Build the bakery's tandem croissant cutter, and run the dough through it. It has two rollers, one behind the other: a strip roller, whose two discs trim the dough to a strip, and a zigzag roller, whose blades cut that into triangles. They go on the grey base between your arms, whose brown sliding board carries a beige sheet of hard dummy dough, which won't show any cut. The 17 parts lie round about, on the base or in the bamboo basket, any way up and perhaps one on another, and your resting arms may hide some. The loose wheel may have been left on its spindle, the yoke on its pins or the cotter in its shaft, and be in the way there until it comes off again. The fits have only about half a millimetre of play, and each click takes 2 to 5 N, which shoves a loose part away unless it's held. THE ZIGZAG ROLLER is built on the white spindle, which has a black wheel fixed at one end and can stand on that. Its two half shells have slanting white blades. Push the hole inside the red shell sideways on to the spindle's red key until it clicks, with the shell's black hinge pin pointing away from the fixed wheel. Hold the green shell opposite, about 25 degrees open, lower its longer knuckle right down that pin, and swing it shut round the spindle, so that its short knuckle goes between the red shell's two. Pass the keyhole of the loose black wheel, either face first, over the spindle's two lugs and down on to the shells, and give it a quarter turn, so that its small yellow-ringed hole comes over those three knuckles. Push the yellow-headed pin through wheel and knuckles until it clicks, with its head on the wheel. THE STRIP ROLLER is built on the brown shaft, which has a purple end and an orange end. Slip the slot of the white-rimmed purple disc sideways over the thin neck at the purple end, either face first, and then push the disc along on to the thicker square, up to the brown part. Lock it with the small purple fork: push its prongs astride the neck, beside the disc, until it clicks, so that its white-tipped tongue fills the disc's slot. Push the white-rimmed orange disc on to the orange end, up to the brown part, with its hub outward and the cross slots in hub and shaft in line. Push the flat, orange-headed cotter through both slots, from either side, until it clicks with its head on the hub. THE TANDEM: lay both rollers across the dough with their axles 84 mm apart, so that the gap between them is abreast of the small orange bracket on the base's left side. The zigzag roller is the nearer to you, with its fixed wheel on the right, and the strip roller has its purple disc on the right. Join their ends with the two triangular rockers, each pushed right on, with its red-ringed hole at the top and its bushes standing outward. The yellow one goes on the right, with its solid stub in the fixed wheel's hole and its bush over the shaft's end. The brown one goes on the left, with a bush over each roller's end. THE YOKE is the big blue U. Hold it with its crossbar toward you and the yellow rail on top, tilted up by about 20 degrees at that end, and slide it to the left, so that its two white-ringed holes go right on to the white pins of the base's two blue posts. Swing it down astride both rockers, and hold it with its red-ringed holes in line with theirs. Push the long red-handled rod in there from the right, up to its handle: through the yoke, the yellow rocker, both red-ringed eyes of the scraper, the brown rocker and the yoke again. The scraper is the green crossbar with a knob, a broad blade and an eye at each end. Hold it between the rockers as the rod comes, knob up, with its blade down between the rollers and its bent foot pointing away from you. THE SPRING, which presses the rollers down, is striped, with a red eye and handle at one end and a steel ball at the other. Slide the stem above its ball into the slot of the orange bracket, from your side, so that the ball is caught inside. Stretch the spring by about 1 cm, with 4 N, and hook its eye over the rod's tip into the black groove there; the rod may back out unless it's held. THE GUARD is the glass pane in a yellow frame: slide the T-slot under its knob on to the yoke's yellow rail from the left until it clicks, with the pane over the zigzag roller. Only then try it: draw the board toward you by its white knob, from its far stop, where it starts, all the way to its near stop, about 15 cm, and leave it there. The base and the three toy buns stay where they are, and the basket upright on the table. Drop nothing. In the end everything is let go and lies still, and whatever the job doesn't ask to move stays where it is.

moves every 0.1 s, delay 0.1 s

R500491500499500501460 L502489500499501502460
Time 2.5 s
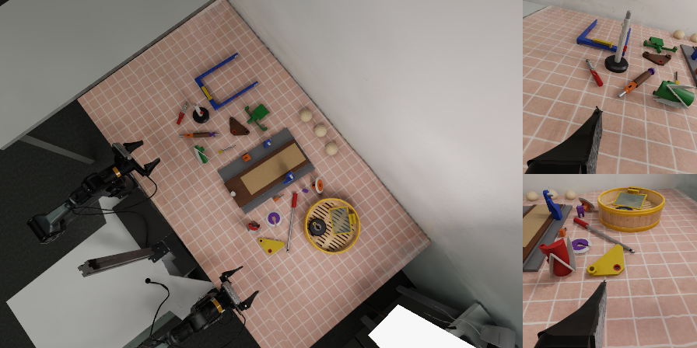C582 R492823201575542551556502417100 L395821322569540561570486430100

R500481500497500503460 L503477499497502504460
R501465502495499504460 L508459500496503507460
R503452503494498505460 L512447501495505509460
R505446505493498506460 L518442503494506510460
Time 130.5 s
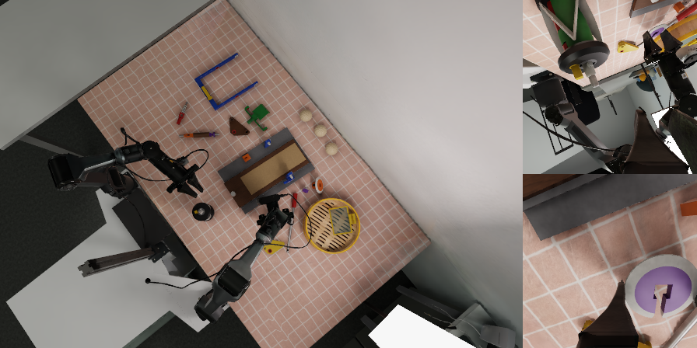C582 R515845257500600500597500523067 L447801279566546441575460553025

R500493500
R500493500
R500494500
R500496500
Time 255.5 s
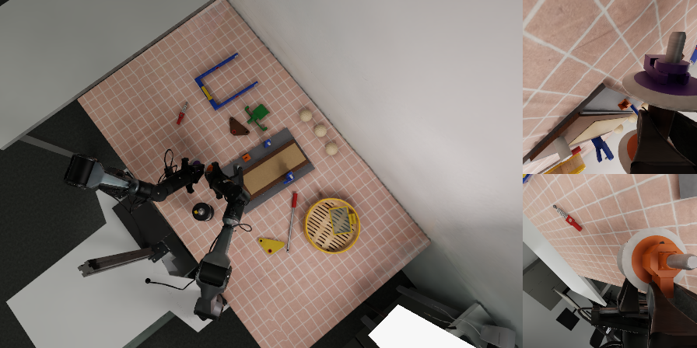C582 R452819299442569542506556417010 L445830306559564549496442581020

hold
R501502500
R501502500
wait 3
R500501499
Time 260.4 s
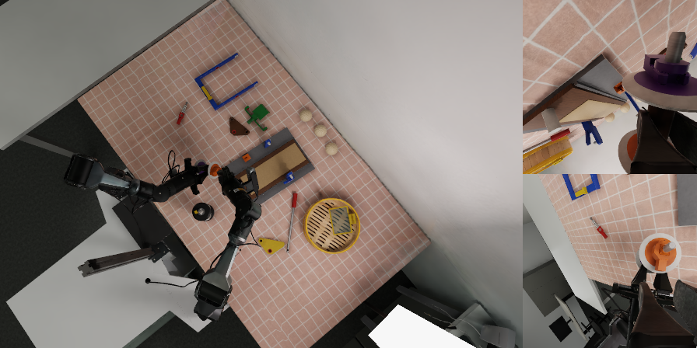C582 R468794295454569556515568429026 L452823304564560547484450585020

R514485496506500492500 L526474499484487484490
R514485495505501492500 L525477499484487485490
R515486494505501491500 L525480499484487486490
R515487493505501491500 L525482499484487486490
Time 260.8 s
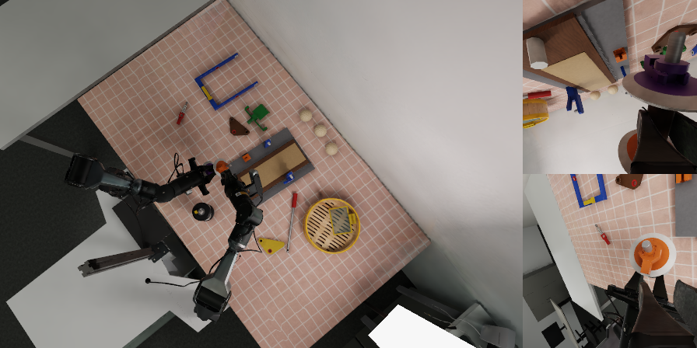C582 R472789293460569560520570432026 L461813303569555547464470588020

R516488492504501491500 L525484500483487487490
R517490491504501491500 L525486500482487487490
R517493489503502491500 L525489500482487488490
R517495487502502491500 L525492500482487488490
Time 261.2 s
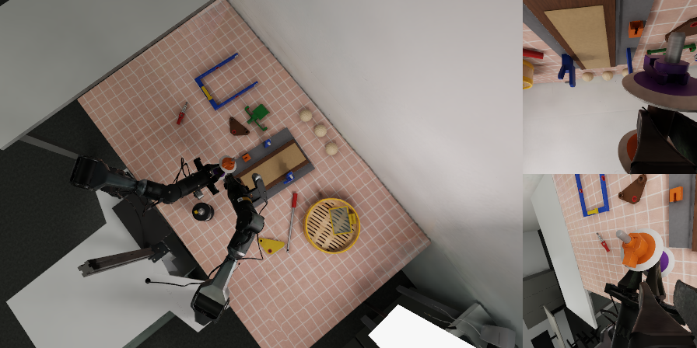C582 R477784289467570563526571435026 L469807303571553547448493585020

R517498486501502491500 L525495500481487489490
R518500486501502491500 L525497501481487489490
R518502484500502491500 L525501501481487489490
R518504484500502491500 L525504500480487489490
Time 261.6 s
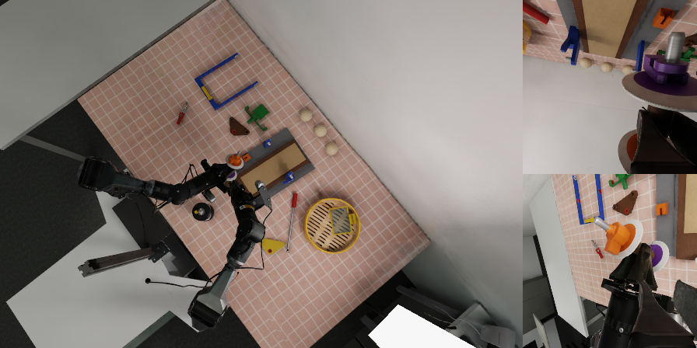C582 R482782284474572564531569435026 L477804303571552548437516576020

R517505484499502491500 L525507500480486490490
R517506484499502491500 L526509500480486490490
R516507483498502492500 L526513500480486491490
R516508483498502492500 L525515501480486491490
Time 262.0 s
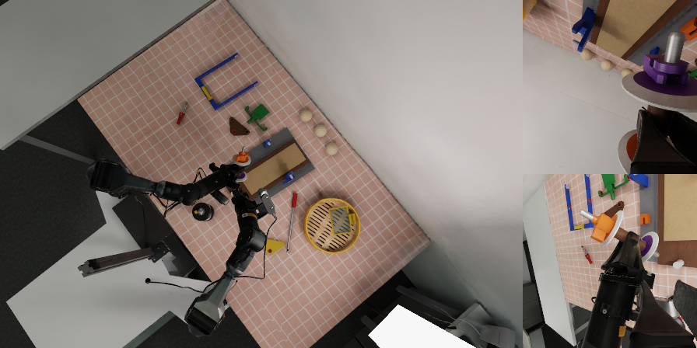C582 R487783277481576563536565433026 L485806302569554548429537560020

R515509483498501492500 L524517501480486491490
R515509482498501492500 L524519501480485491490
R514509482498501492500 L524520501480485491490
R514509482498501492500 L524521501480485491490
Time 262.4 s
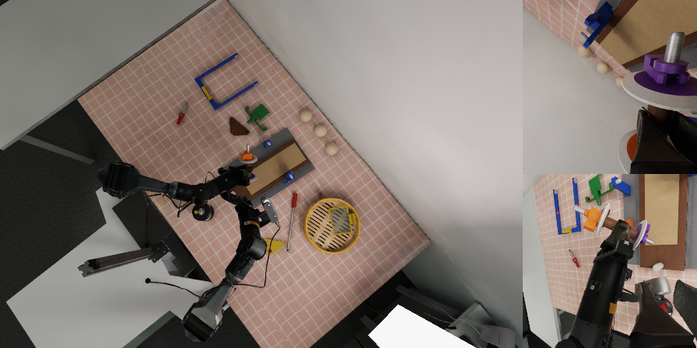C582 R490785270487579560539560430026 L492811303566557548425554538020

R514508482498501492500 L523522501480485491490
R514508482498501492500 L523522502480485491490
R513507482498502492500 L523521502480485491490
R513507482498501492500 L523520502480485490490
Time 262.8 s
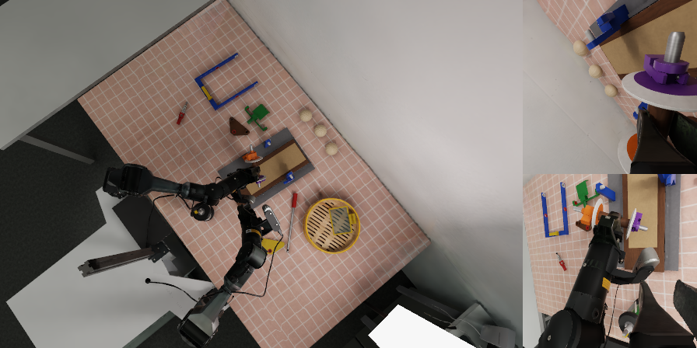C582 R494787263494582558543554428026 L499818303563561548426566513020

R513505483498501492500 L522517502480485490490
R512504485498501492500 L522516502480485489490
R511503487499501493500 L522512502481485488490
R510502488499501493500 L522510501482486488490
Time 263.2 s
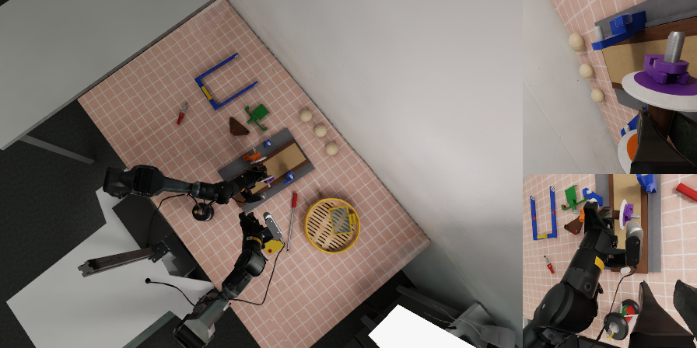C582 R496787257500583555545549426026 L506825304561564547433573487020

R510502490499500494500 L518512501485489490490
R509501493500500494500 L514513501489492492490
R507501495500500495500 L510514500492495494490
R506502497500500496500 L508512500494498496490
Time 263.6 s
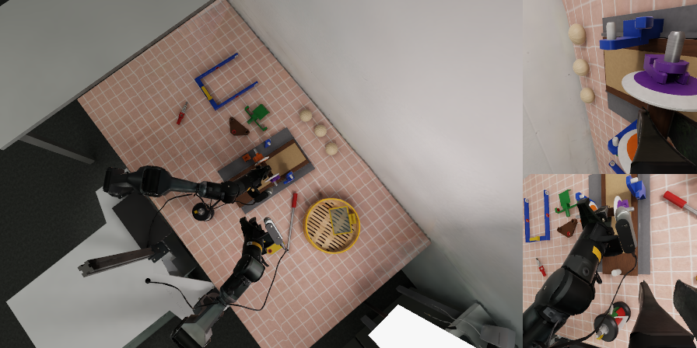C582 R498787253504584554548546425026 L509829305559566546442575469020

R505502498500500497500 L508508499496500496490
R505502499 L508506499498501496490
R505502499 L508507498498502497490
R505502499501500497500 L507509498498502497490
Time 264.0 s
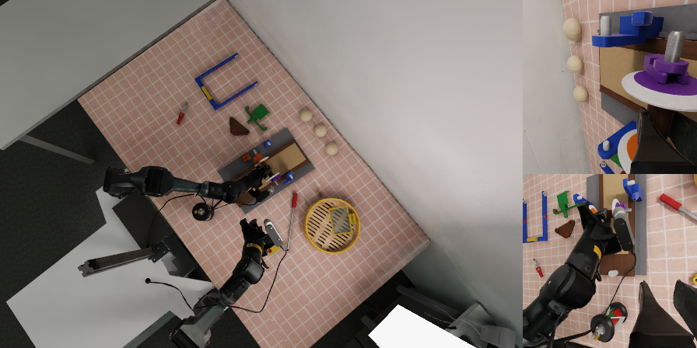C582 R499787252506584554548545425026 L510832305559566547444575465020

R504502500 L506509498498502498490
R503502501 L505507498498502498490
R504502502 L505505498498503498490
R504502502 L505503498498502498490
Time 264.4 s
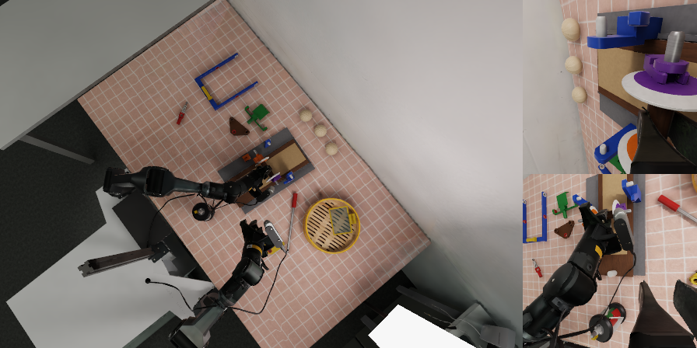C582 R499787251507584554549544425026 L510834305559566547444575465020

R504502502 L505503498498502498490
R503502502 L505502499499502498490
R502501501 L505502499499502498490
L504502499
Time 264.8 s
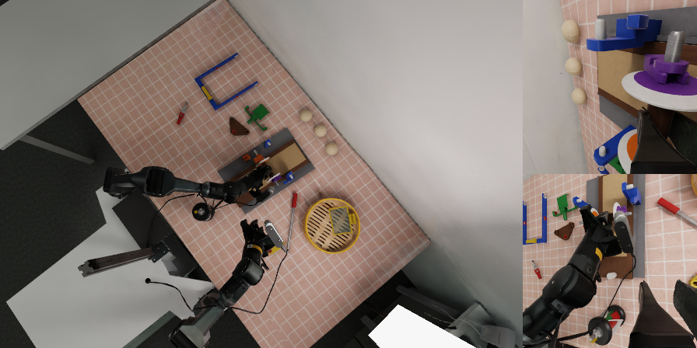C582 R500787251508583554549544425026 L511834305560565546445576465020

L502502499
hold
hold
hold
